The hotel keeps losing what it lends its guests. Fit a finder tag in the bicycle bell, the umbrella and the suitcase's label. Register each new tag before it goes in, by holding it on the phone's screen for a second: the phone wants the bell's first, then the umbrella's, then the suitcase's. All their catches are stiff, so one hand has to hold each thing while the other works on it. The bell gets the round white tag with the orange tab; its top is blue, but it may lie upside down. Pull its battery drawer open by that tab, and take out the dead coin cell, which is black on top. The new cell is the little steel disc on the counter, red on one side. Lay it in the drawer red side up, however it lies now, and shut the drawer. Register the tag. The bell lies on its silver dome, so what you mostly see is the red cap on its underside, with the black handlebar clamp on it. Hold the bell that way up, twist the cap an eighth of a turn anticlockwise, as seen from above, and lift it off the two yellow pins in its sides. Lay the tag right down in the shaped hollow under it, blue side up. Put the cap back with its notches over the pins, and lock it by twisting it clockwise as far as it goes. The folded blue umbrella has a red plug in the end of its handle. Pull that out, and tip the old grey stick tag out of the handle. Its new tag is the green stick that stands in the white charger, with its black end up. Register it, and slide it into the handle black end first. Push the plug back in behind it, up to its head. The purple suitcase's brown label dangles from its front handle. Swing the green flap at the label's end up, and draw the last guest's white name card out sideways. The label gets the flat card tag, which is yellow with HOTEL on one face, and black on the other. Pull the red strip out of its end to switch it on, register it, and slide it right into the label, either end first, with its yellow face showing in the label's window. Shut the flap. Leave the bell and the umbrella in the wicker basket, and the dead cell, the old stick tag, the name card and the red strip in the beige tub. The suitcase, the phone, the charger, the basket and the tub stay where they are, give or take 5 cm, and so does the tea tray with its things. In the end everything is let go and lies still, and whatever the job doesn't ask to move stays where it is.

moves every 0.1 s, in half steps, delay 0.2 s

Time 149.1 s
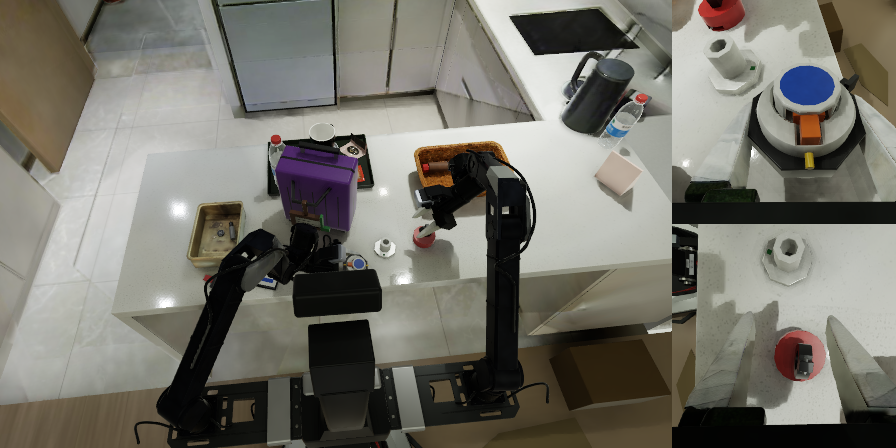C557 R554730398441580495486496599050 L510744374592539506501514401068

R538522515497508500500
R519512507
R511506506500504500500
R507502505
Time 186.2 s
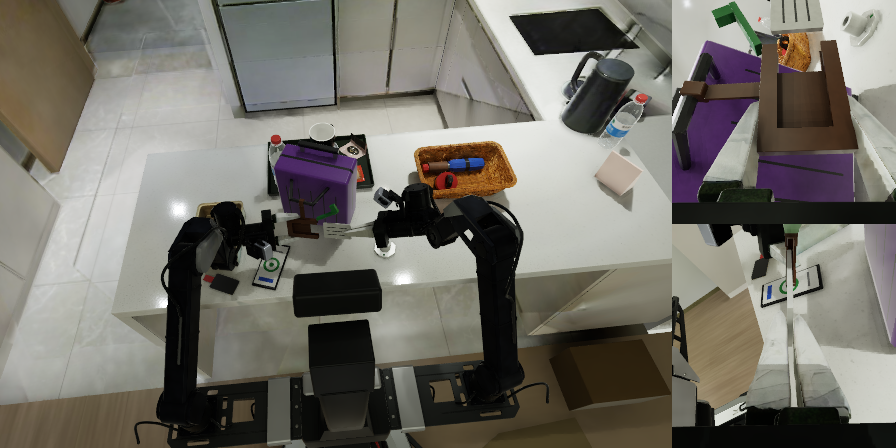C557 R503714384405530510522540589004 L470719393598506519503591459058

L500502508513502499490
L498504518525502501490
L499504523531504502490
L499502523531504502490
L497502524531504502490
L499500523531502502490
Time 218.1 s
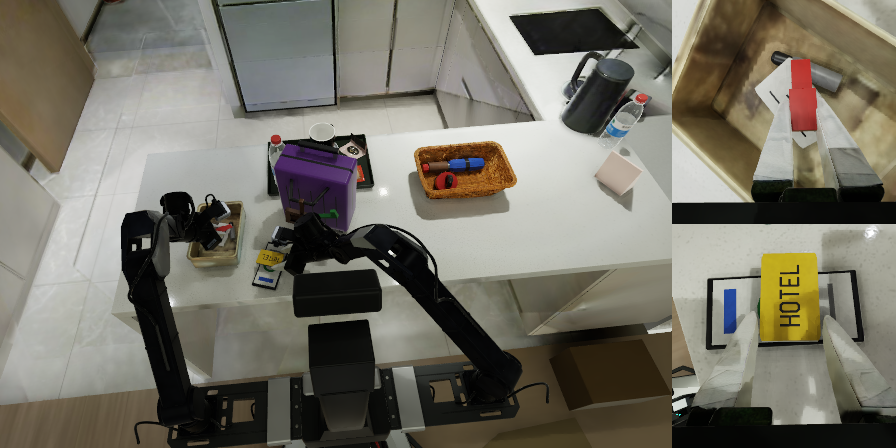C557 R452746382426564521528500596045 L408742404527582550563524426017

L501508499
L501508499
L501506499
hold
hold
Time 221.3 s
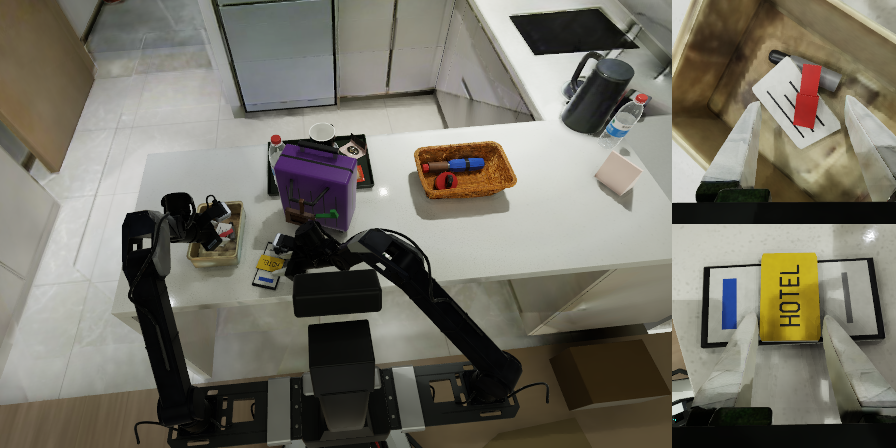C557 R452751380425562522528499596045 L408743404527582550563524426067

hold
hold
hold
hold
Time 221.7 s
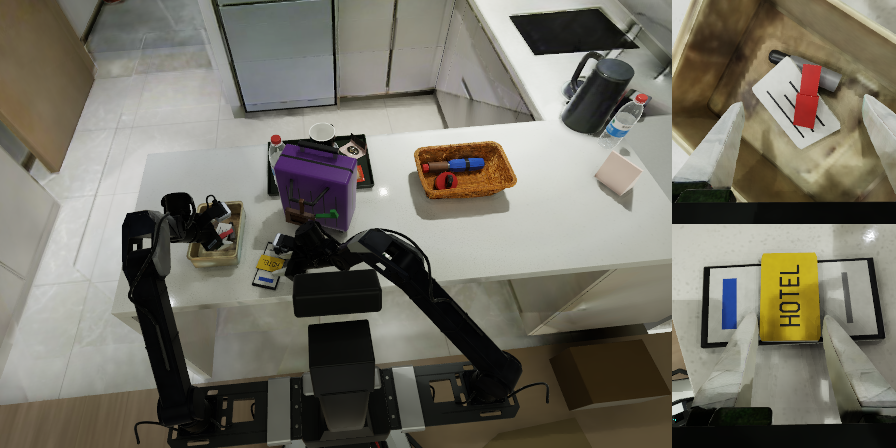C557 R452751380425562522528499596045 L408743404527582550563524426085

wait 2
R503476500503500500490 L499468499
R506452500504498499490 L497436497501502499500
R532436506519498497490 L511416498514514498500
R552424515534496496490 L524408503527526497500
R579414515548494494490 L555438496541550495500
R600412518559494490490 L581464491554568494500
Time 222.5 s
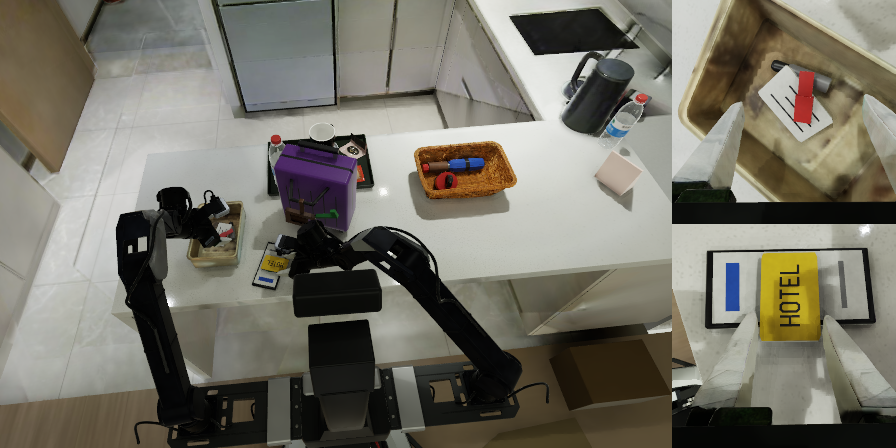C557 R457748379429566525526491596045 L410734403532580551558526423085

R613414514559496487490 L590486486558572493500
R613414511559496487490 L591492485563574492500
R611414510560494489490 L590490489568570495500
R613414508560496489490 L587490489571566495500
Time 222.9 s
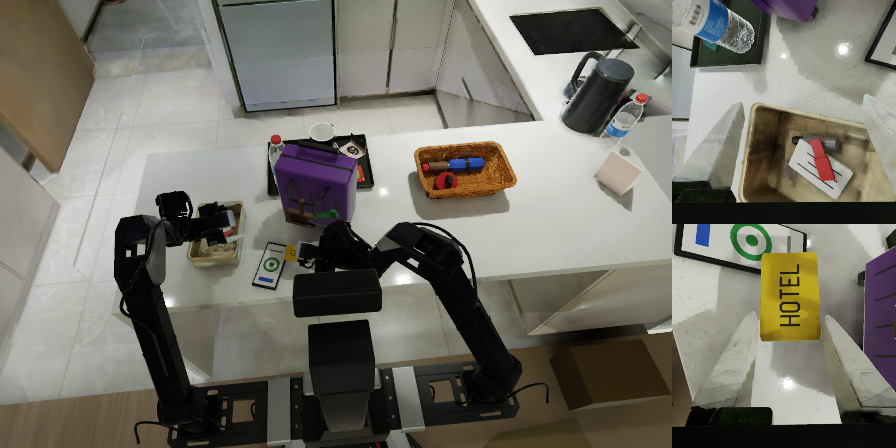C557 R476735380434560545516453587045 L426724402562555556520558421085

R611418510557496489490 L590486492575566494500
R606420507556496490490 L587484494577562492500
R586432508546498494490 L574486498567552493500
R566444505534498496490 L562488497558542493500
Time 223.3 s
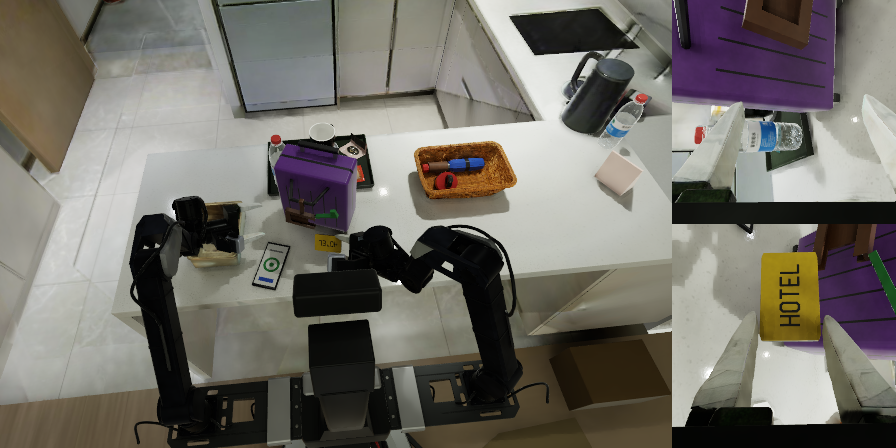C557 R497722381437546563503421561045 L444721400588525540492591460085

R541456506524498500490 L541488501540528493500
R528464507518498502490 L525494501524516497500
R514468506514498504490 L513494502514508498500
R510470508511500503490 L508494503510506499500
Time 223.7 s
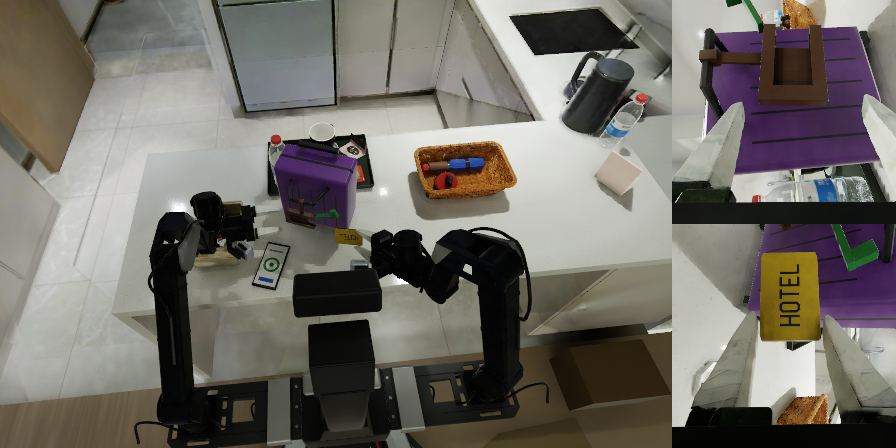C557 R509716381438537570497411545045 L455720399597510521491599496085

R504472507510500505490 L503496503506504500500
R501474507507500505490 L500496503
R501476507507500505490 L499496501
R500474508507500505490
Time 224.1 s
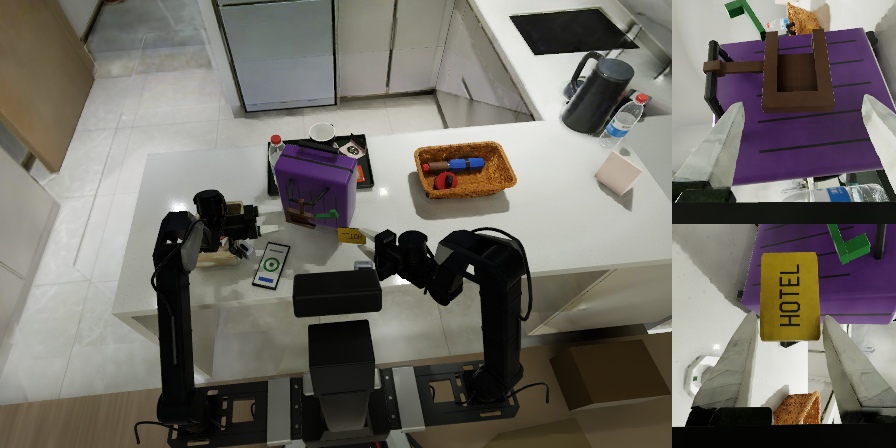C557 R511715381438535571497409542045 L457719399598508518491600502085

R500476508507500505490 L499496501
R500482506506500503490
R500490503
R499494501
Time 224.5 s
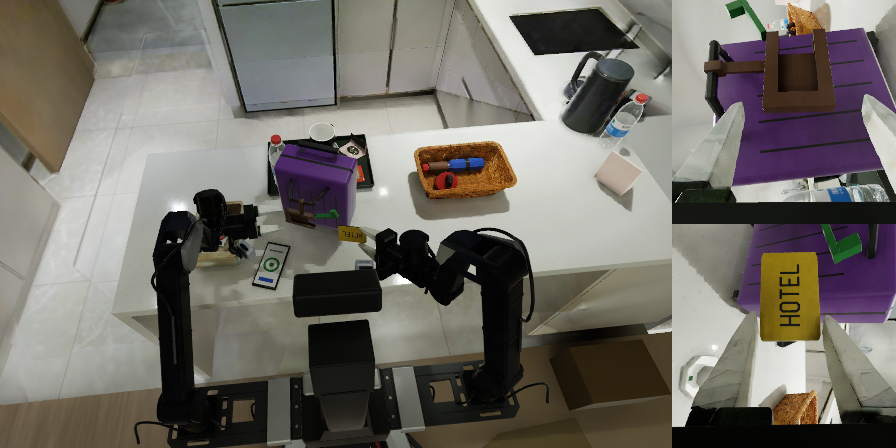C557 R511713381438534571497409541045 L457719399598508518491600502085

R499496501
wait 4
L524502508
L549504515
L556504511
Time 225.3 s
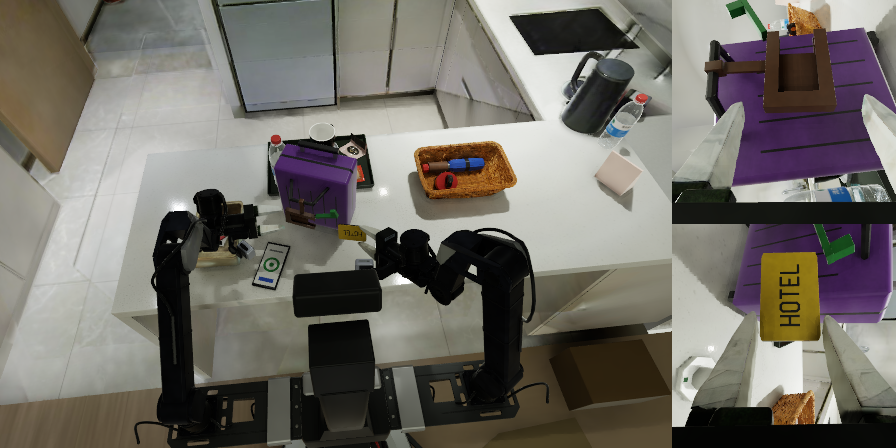C557 R511713382438532571498408540045 L457719399598508518491600502085

L548506505
L527504506
L515504505
L507504502
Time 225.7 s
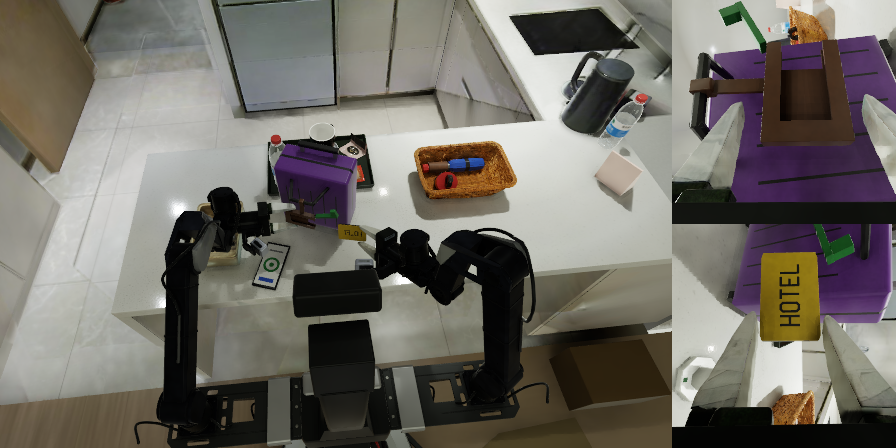C557 R511712382438532571498408540045 L466719401598508517492600502085

L503504500
hold
hold
hold
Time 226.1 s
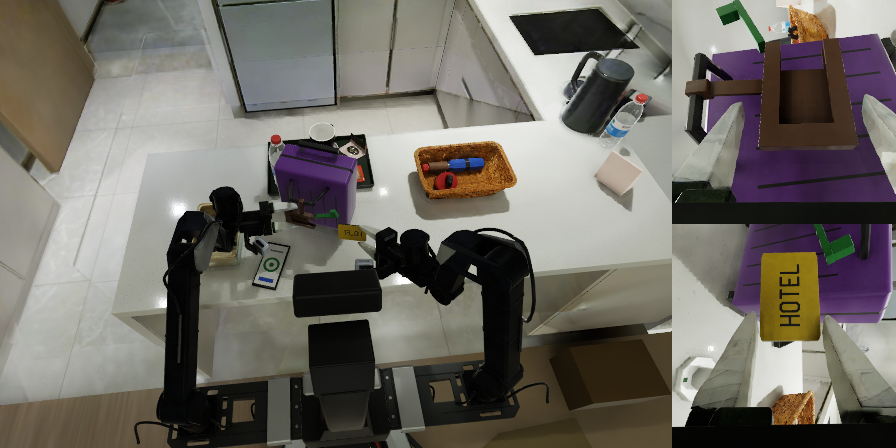C557 R511712382438532571498408540045 L467719402598508517491600503085

hold
hold
L500500500500498500460
L500500500500498500460
L501500499500500500460
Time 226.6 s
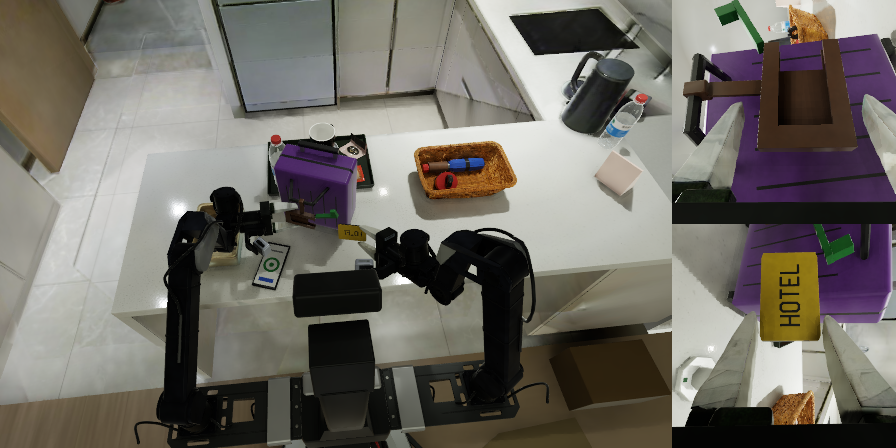C557 R511712382438532571498408540045 L467719402598508518491600503078

L500500500500500500460
L500500500500500500460
L500500500500500500460
hold
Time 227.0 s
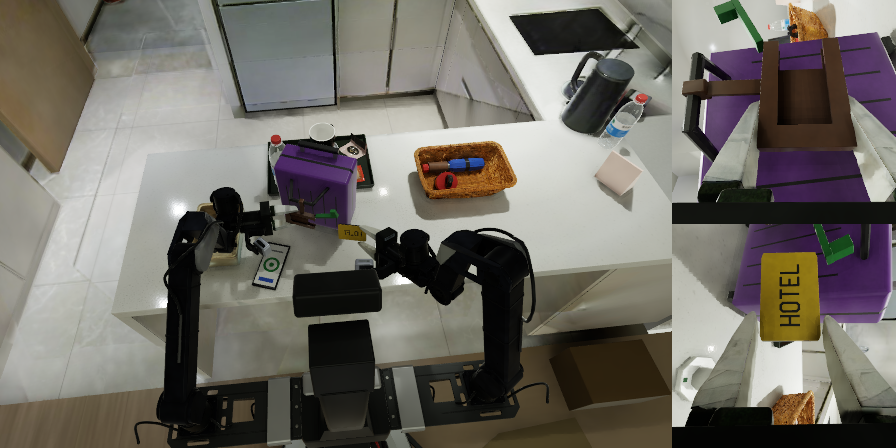C557 R511712382438532571498408540045 L467719402598508518491600503058

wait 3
L502498490486500496490
L504498480473500494490
L504502478469498493490
L504502478468496491490
L504502478469494493490
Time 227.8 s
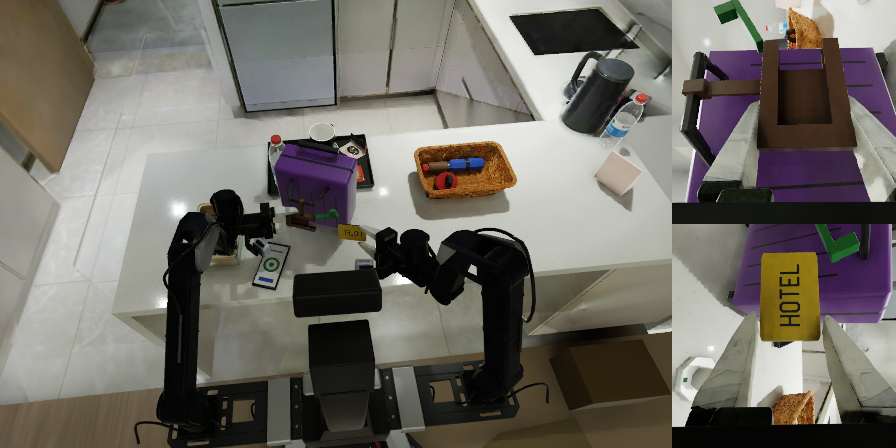C557 R511712382438532571498408540045 L468720399598507517494599490058

L502500479469494493490
L502498482473496494490
L502500485479494495490
L501500489485496498490
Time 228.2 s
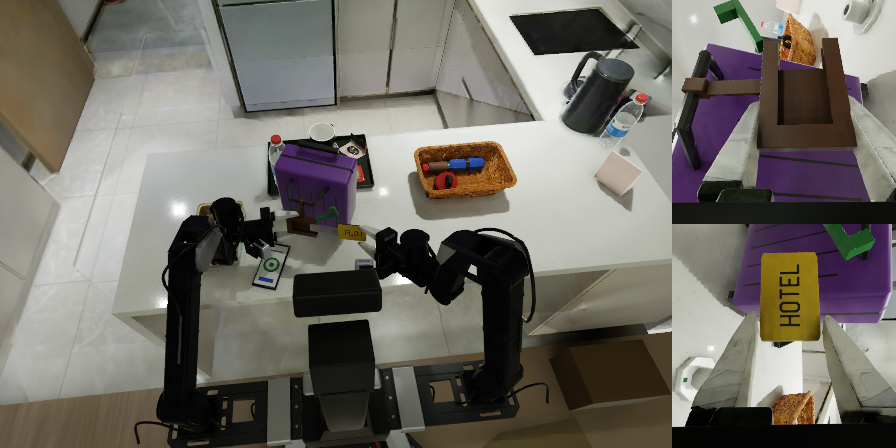C557 R511712382438532571498408540045 L469720395598506518501595468058

L500500494492498500490
hold
hold
hold
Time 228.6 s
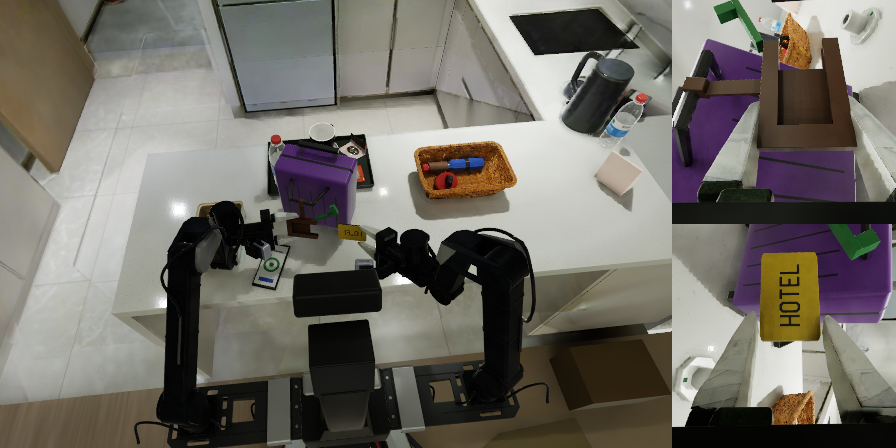C557 R511712382438532571498408540045 L469719393598505519503591460058

hold
R477506505
R451514509499500501490
R447514507
R460512504
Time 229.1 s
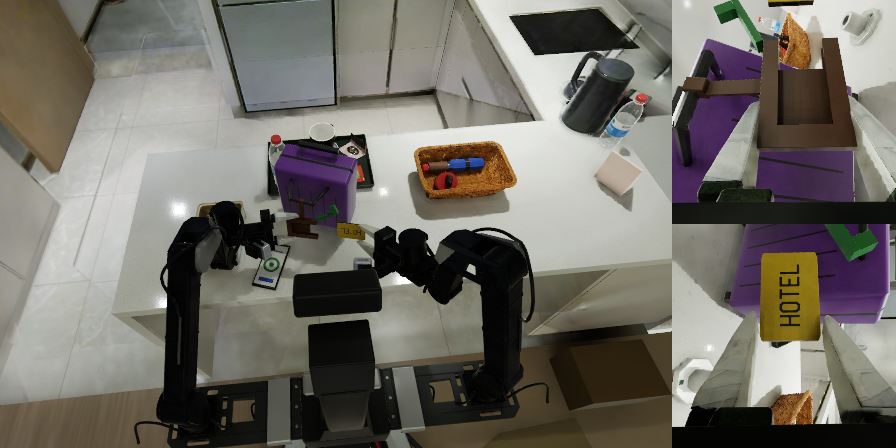C557 R509712383438531572499408539045 L469719393598506519503591459058

R476506503
R483504502
R492502500
R496504498
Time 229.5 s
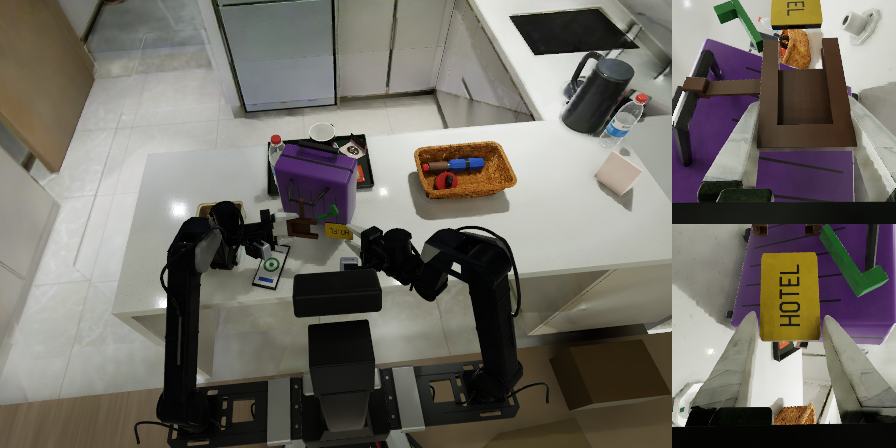C557 R502714384438531572498408539045 L469719393598506519503591459058

hold
hold
hold
hold
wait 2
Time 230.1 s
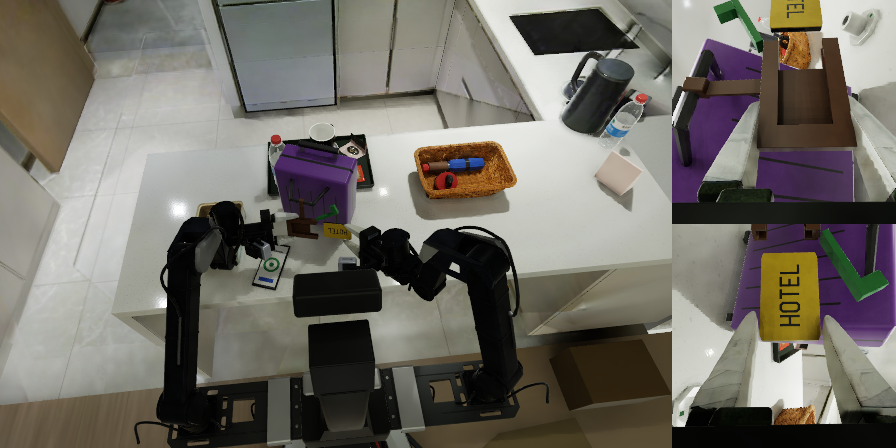C557 R501714384438532572499408539045 L469719393598506519503591459058

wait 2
R490502501
R479504503
R476504503
R477504505
R480502505
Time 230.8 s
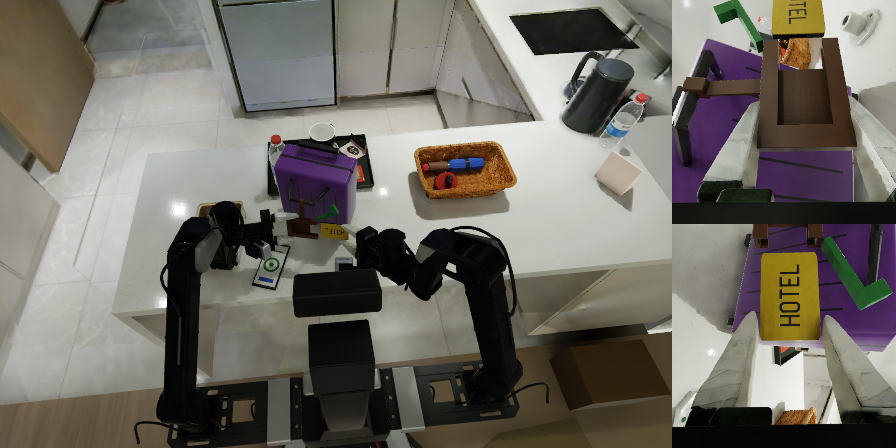C557 R499715384438532572499408540045 L469719393598506519503591459058

R481502503
R486502502
R489502502
R496500501
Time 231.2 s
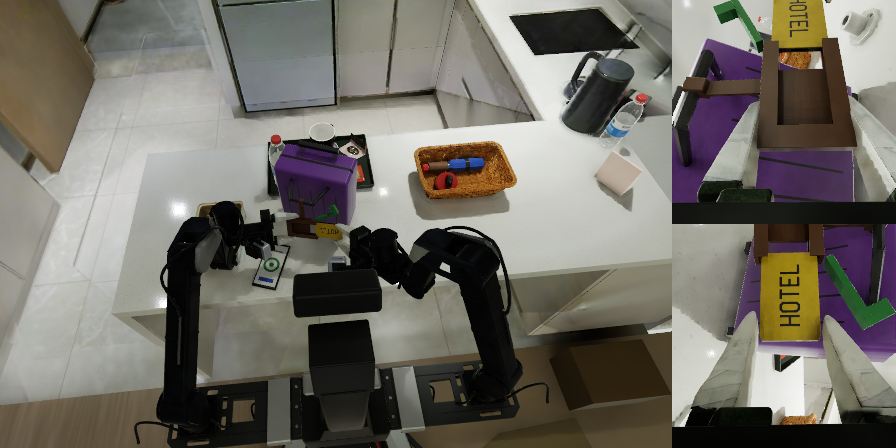C557 R495715385438532572499408540045 L469719393598506519503591459058

hold
hold
hold
R487500504497500500490
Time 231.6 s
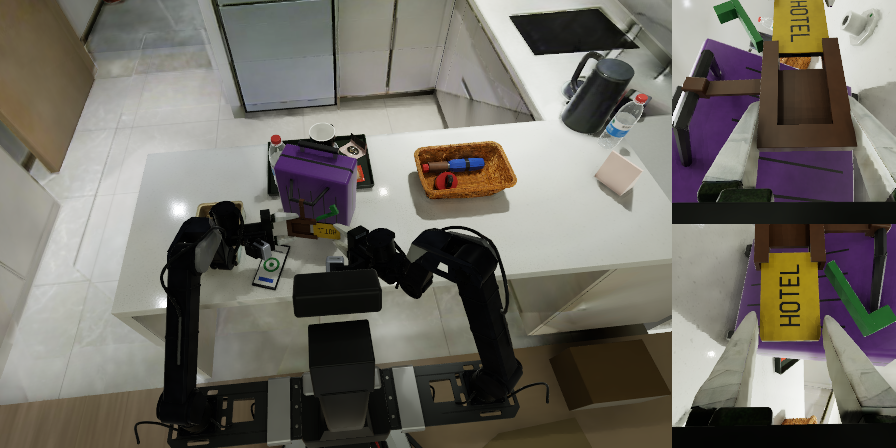C557 R494715385438532572499408540045 L469719393598506519503591459058

R476502506
R473502506
R474504504497498500490
R483502502
R489500502
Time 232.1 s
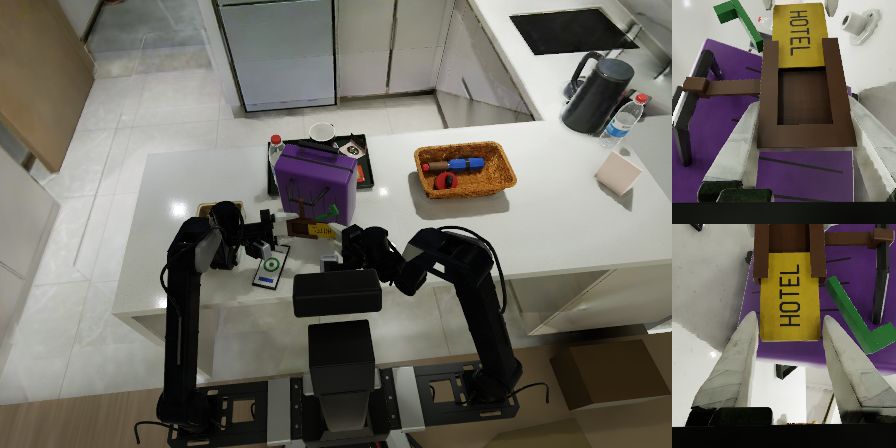C557 R491716386438533571499409541045 L469719393598506519503591459058

R493500501
R494500500
hold
hold
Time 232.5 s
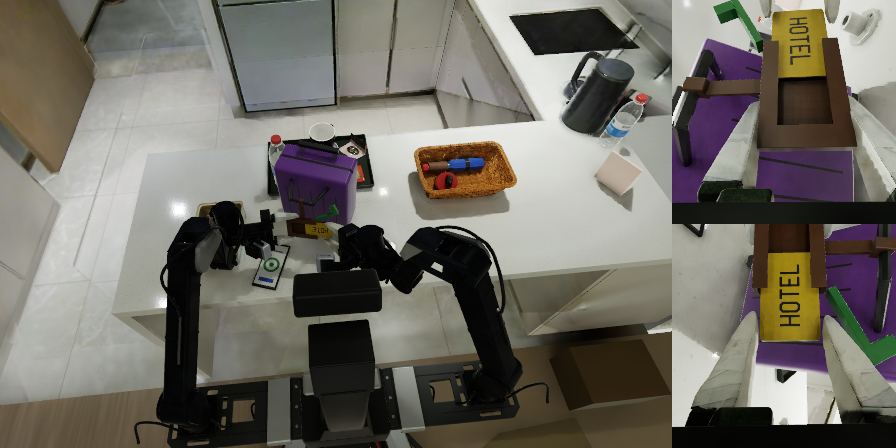C557 R489716387438534571498409542045 L469719393598506519503591459058

R497500500499500501514
R497500500499500501512
R499500499500500500510
hold
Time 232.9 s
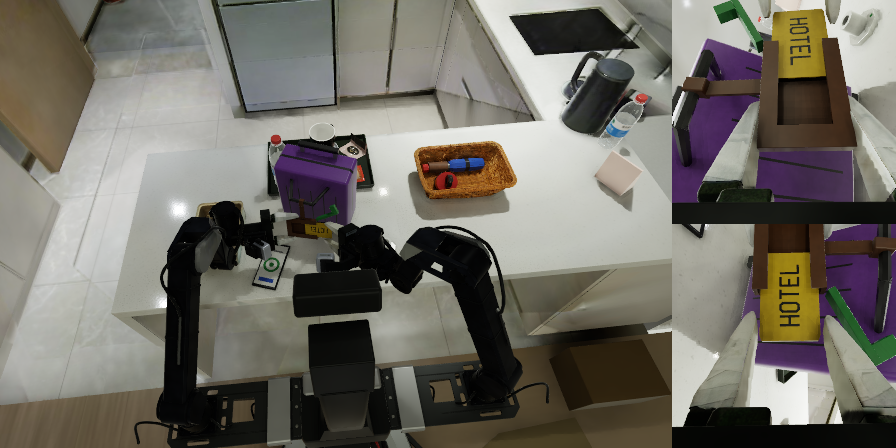C557 R489716387438534571499409542051 L469719393598506519503591459058

hold
hold
R521498497
R541492495503500500500
R541492495
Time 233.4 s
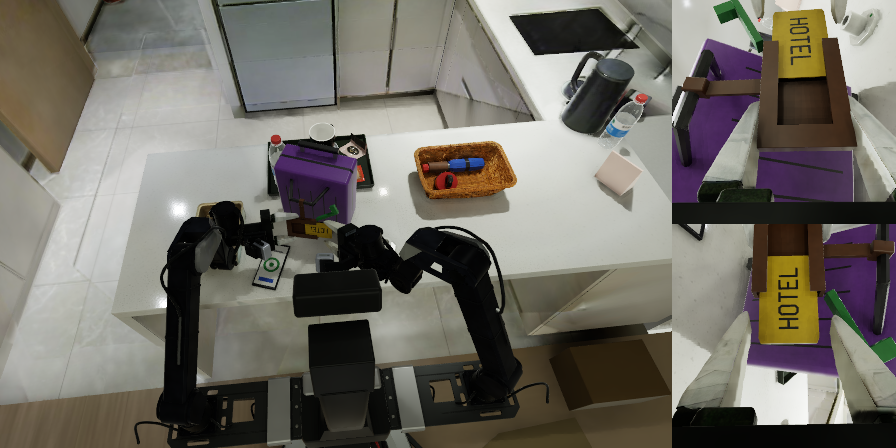C557 R489716386437534570499409542056 L469719393598506519503591459058

R534494499
R521498497
R517498501
R510498502
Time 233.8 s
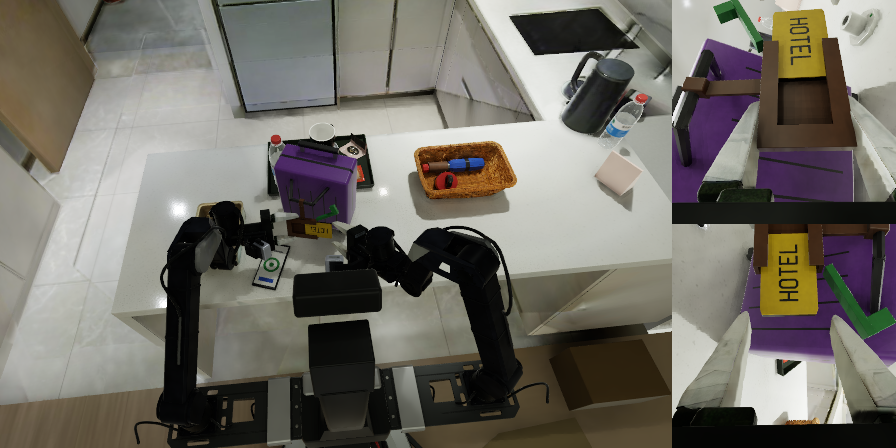C557 R494715385437533570499409542056 L469719393598506519503591459058

R507498502
R504500502
R504498502
R504498502
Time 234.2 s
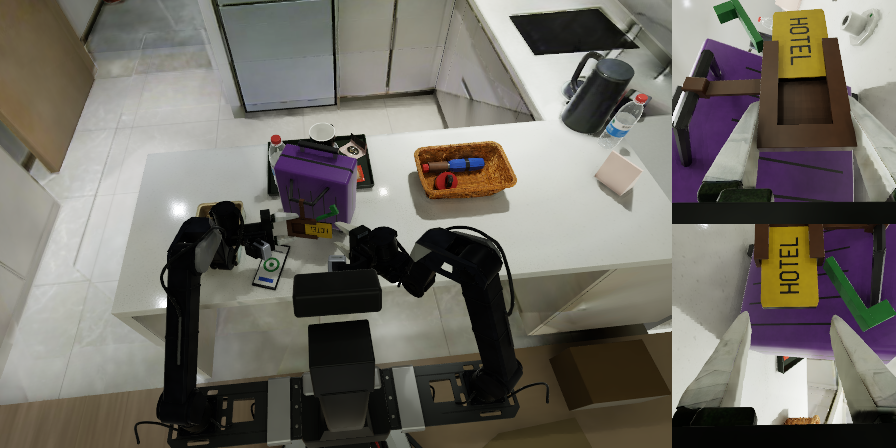C557 R495715385437533571499409542056 L469719393598506519503591459058

R504500502
hold
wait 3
R501500501474500513460
R500500503451500526460
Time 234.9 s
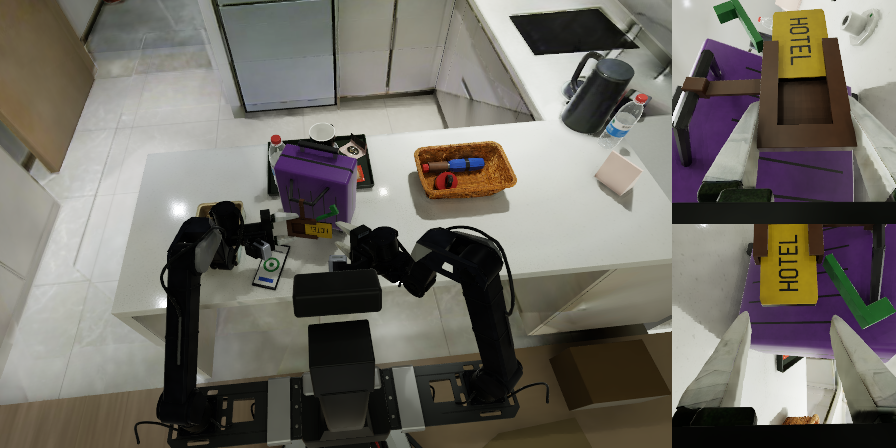C557 R496715385437533571499409542056 L469719393598506519503591459058

R505490512433504536460
R504490513421504541477
R508496515417504540494
R508498515417504540500
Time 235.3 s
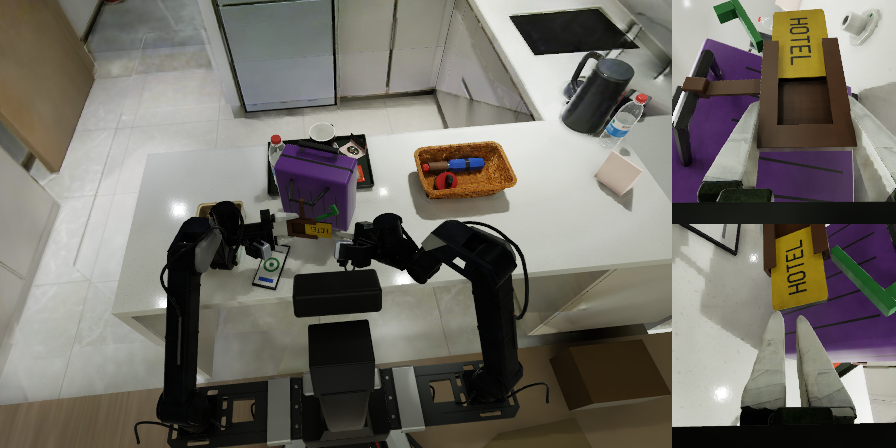C557 R496716384428545554515435574004 L469719393598506519503591459058

R506500513425504536500
R505504514430504533500
R502502511439502531500
R502502511448502526500
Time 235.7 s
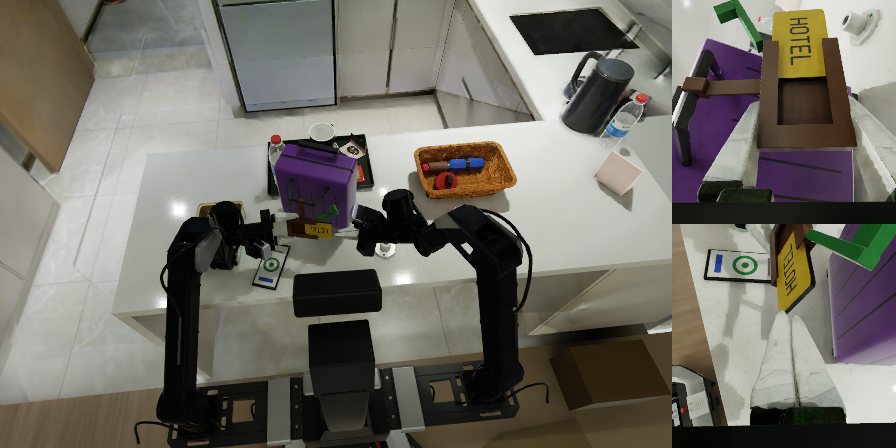C557 R496715384415546527526492596000 L469719393598506519503591459058

R497502511457502521500
R492502512465500518500
R474504510481500509500
R458506514
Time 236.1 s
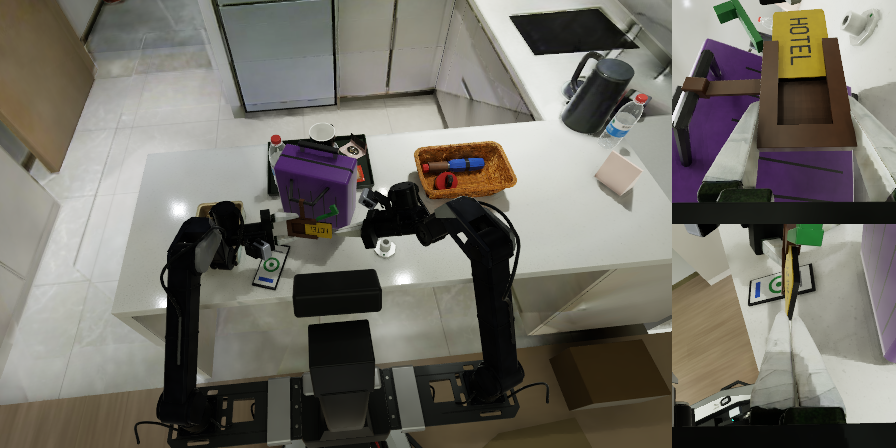C557 R496715385408537512525532591000 L469719393598506519503591459058

R449502509
R446502506
R452504506
R455504503
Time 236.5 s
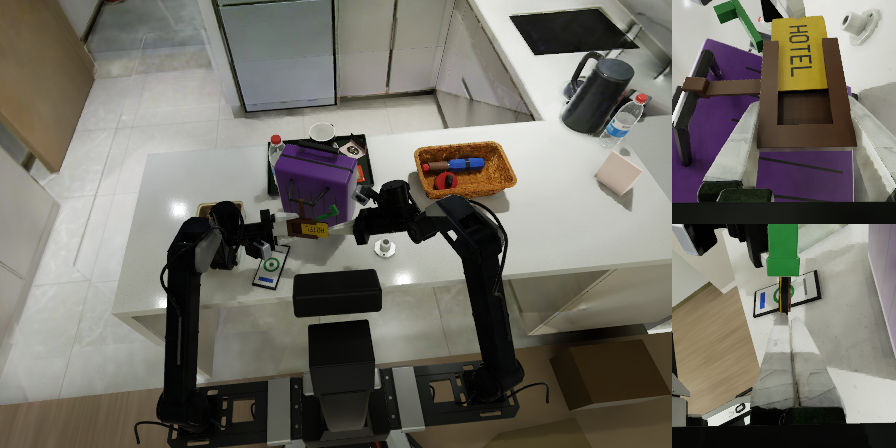C557 R490717388407535511525538589000 L469719393598506519503591459058

R467502503
R476500500
R484498501
R490498498
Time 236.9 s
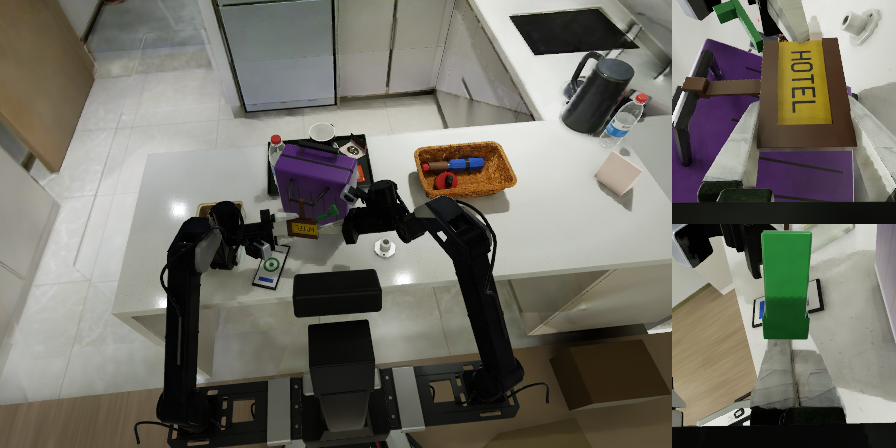C557 R484718389407535510524538589000 L469719393598506519503591459058

R492498497
R492498497
R492498497
R492498497
R493498498
R493498498
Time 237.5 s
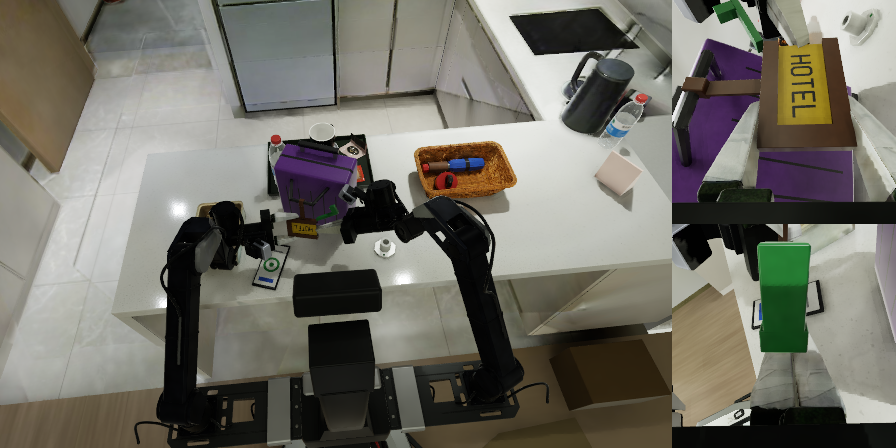C557 R483718389407535511525538589000 L469719393598506519503591459058

R493498498
R493498498
R494498500
R494496500
R493496498
R493498498
R494496500
R494496500
R526484496
R557470491
R591452490499502501500
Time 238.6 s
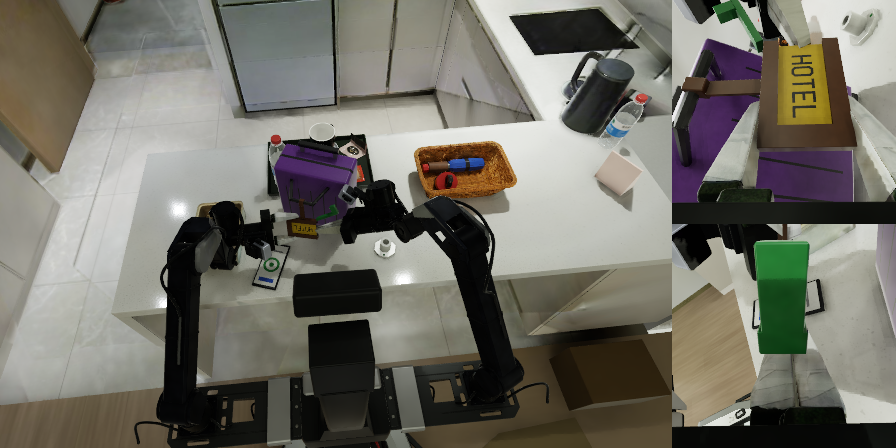C557 R483718389407535510524538589000 L469719393598506519503591459058

R613446500494508500500
R583424520497506500500
R546402539
R515404546
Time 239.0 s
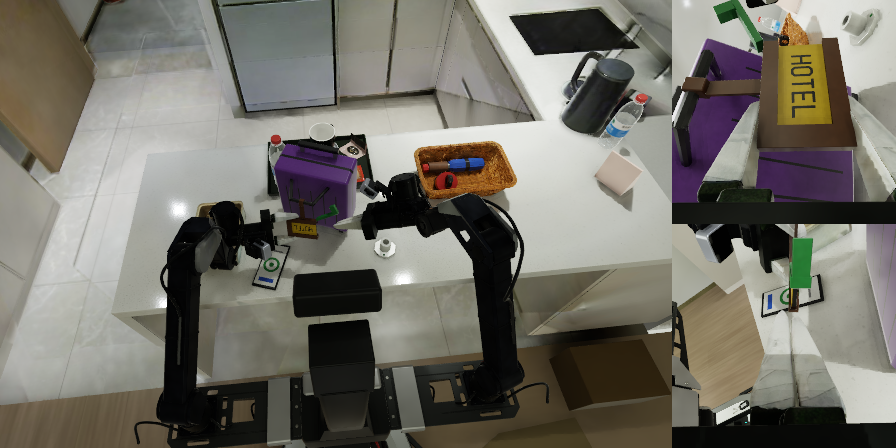C557 R498708387407535510524539589000 L469719393598506519503591459058

R505420541
R479462530
R452498522
R460532501496500498500
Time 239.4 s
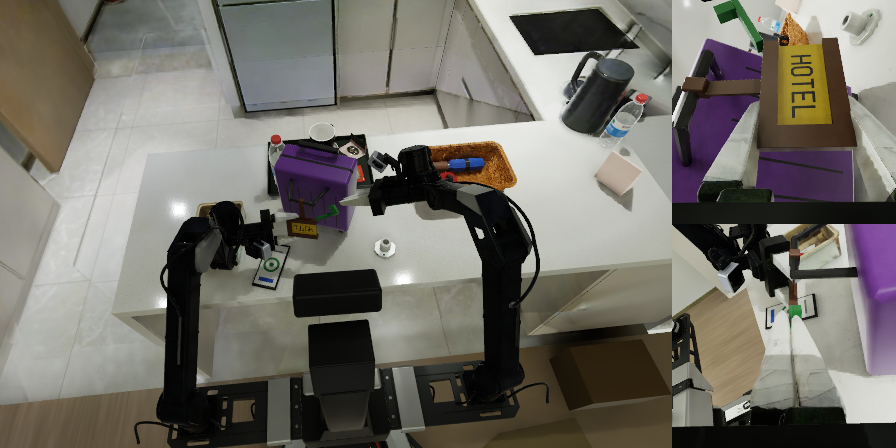C557 R499691394407534511524538589000 L469719393598506519503591459058

R479548486
R514550479
R535550476
R535560471
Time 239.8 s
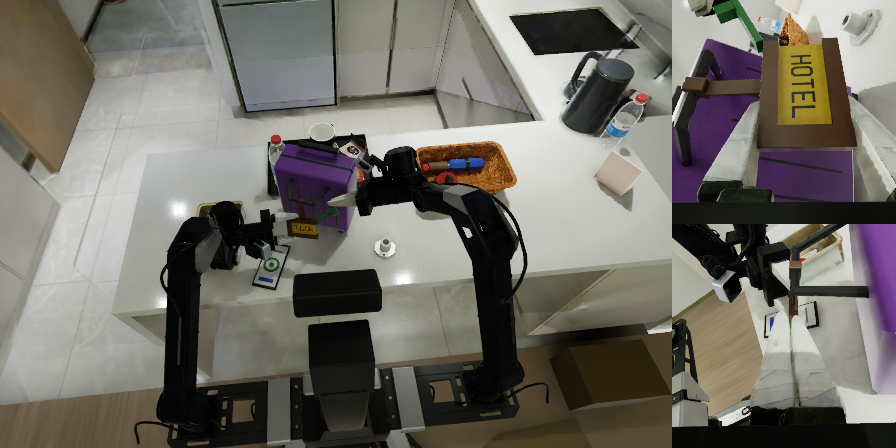C557 R492696394406534510524538589000 L469719393598506519503591459058

R530570470
R511576471494502497500
R499578472494502497500
R483572478494502497500
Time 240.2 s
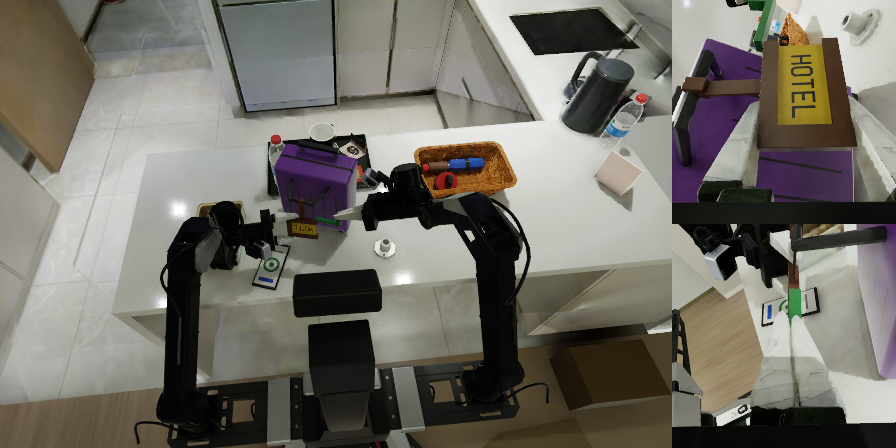C557 R496704389406533511524537590000 L469719393598506519503591459058

R470568479494500497500
R469548487
R473532494
R485518498
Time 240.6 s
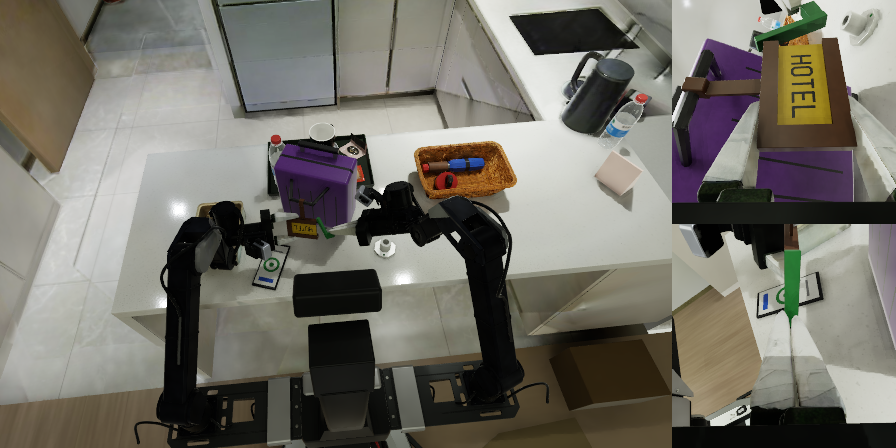C557 R492716386407534512525538589000 L469719393598506519503591459058

R492514500
R499510501
R500508500
R501510499
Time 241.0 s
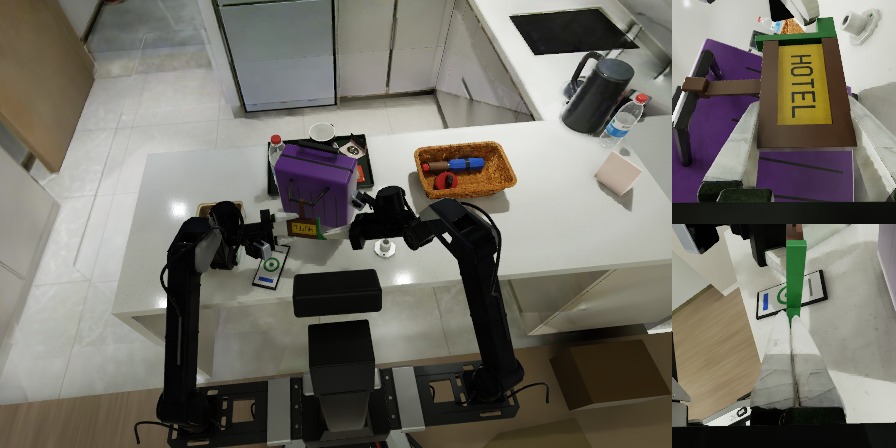C557 R488718385407534511525539589000 L469719393598506519503591459058

R503510497
R503510497
R503510497
R501508499
R503506500
R503506500
R501506499
R501506499
R501506499
R501506499
R503506500
R503504500
R501504499
R501504499
R501504499
R501504499
R501504499
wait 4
R522496491500500500540 L498504510514500501490
R542490481500500500540 L496506520525500501490
R558476472501500501539 L496504525534502502490
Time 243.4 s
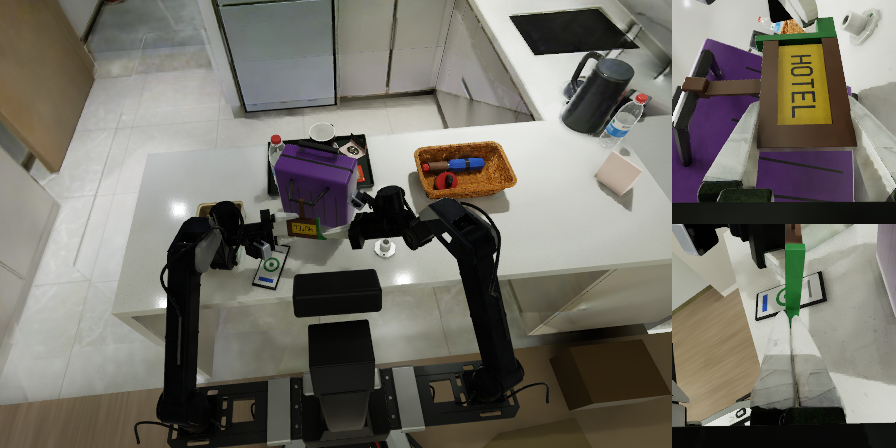C557 R489719385407534511525539589006 L469719393598506519503591460058

R565450479510500508520 L497504527534502502490
R555446486512500508507 L497502527534500502490
R544454489511502506500 L497502527534500502490
R530460494511500506500 L498500521528500501490
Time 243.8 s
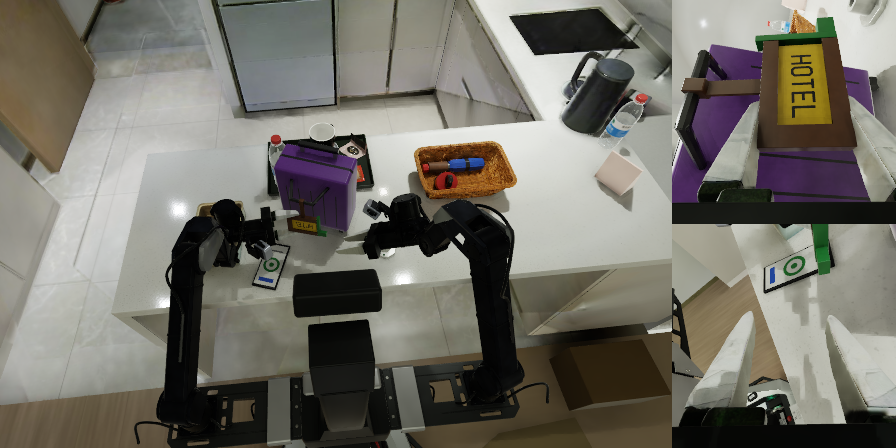C557 R500721378408537509526543587050 L469720397598503519501598479058

R521464500510500505500 L498500518521500500490
R510466505510500505500 L498500513516500499490
R505466506513500505500 L497500508511498501490
R502468509513500505500 L497500506506498500490
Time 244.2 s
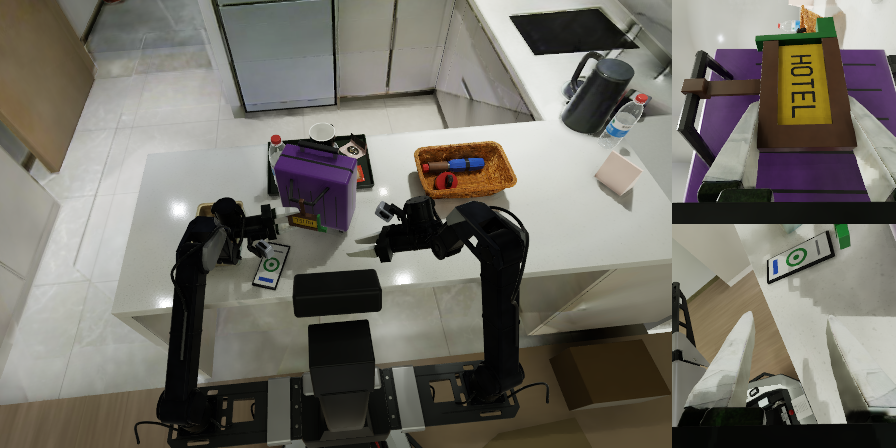C557 R506719375408537509526543586050 L469720401598500518501600495058

R499468511511500506500 L497500503
R498468513511500506500 L497500503
R498468513511500506500
R498470513513500505500
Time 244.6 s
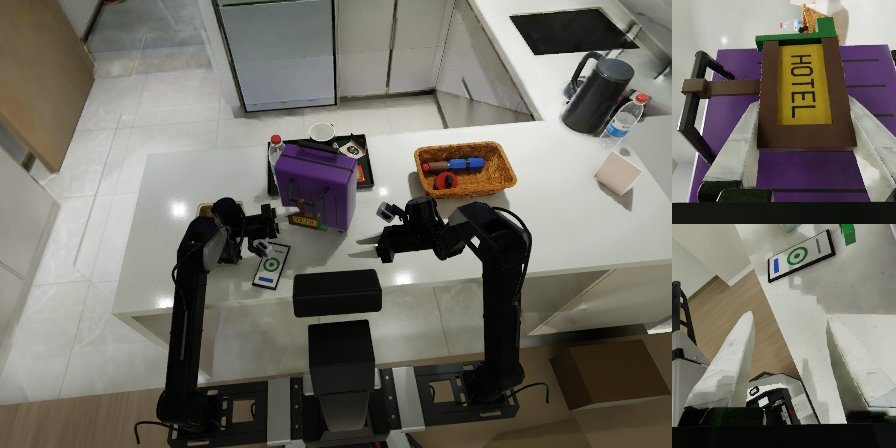C557 R506719375408538509526543586050 L469720401598499518501600498058

R498476510510500505500
R500486506506500503500
R500492506
R500494503
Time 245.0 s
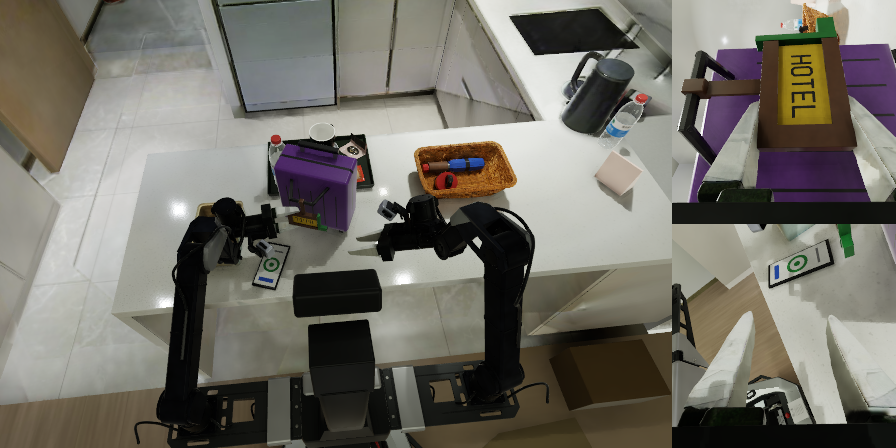C557 R506716376407536511526541588050 L469720401598499519501600498058

hold
hold
hold
hold
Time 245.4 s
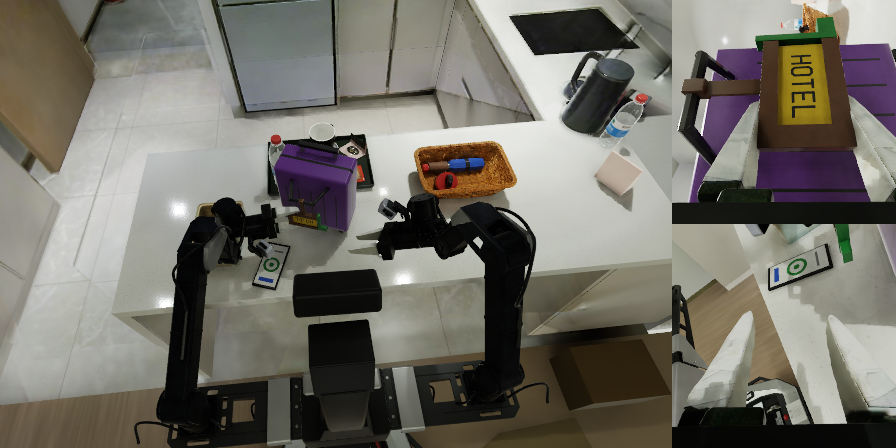C557 R506715376407535511526540588050 L469720401598499519501600499058

L499502501500500500528
L499502501500500500528
L500500500500500500523
L507500496500502500505
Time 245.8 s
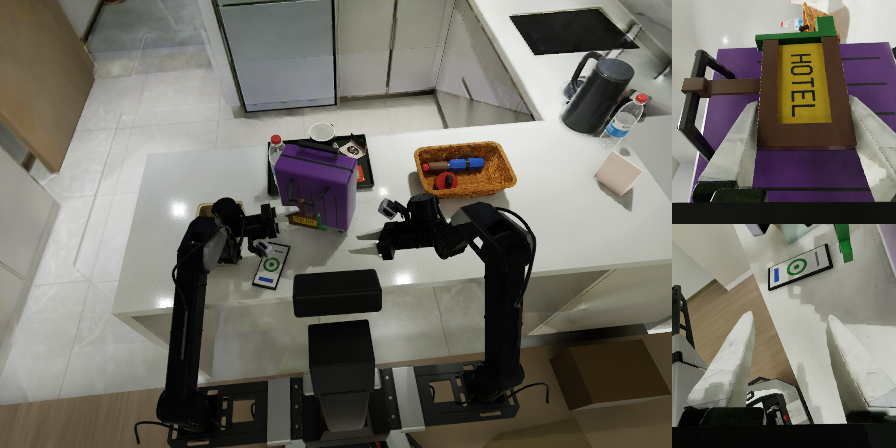C557 R506715376407535511526540588050 L468720402598499519501600499071

L507500496
L506500497
L506498497
hold
